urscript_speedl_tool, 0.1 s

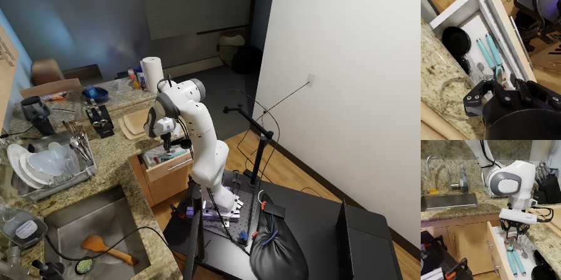R -296 992 1003, 4 100 -4, 1 -4 -100, 44. Camera 1134, 0 67 74, 100 0 0

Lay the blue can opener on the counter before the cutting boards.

speedl(in_tool([0.000, 0.000, 0.000, 0.00, 0.00, 0.00]), a=5)
rq_move(128)
